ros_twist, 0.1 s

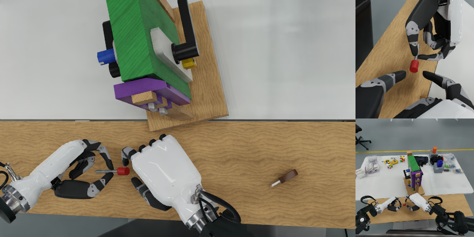R 261 75 122, -7 72 -69, 81 44 38, 25, tips -3 113 204, -4 159 210, -13 120 143, -34 125 144, -52 130 146. L 255 114 94, -8 -84 -53, 97 6 -23, 4, tips 11 123 202, 12 149 206, 20 119 144, 41 125 145, 59 131 146. Camera 317 -162 859, 6 22 -97, 12 -97 -21

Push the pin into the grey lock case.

right_twist: {linear: {x: 0.004, y: 0.027, z: -0.027}, angular: {x: -0.02, y: 0.00, z: 0.00}}
right_gripper: {position: 0.032}
right_thumb: {thumb_x: 0.000, thumb_y: 0.000, thumb_z: 0.000}
right_index: {index_x: 0.000, index_y: 0.000, index_z: 0.000}
right_middle: {middle_x: 0.000, middle_y: 0.000, middle_z: 0.000}
right_ring: {ring_x: 0.000, ring_y: 0.000, ring_z: 0.000}
right_little: {little_x: 0.000, little_y: 0.000, little_z: 0.000}
left_twist: {linear: {x: 0.000, y: 0.000, z: 0.000}, angular: {x: 0.00, y: 0.00, z: 0.00}}
left_gripper: {position: 0.000}
left_thumb: {thumb_x: 0.000, thumb_y: 0.000, thumb_z: 0.000}
left_index: {index_x: 0.000, index_y: 0.000, index_z: 0.000}
left_middle: {middle_x: 0.000, middle_y: 0.000, middle_z: 0.000}
left_ring: {ring_x: 0.000, ring_y: 0.000, ring_z: 0.000}
left_little: {little_x: 0.000, little_y: 0.000, little_z: 0.000}
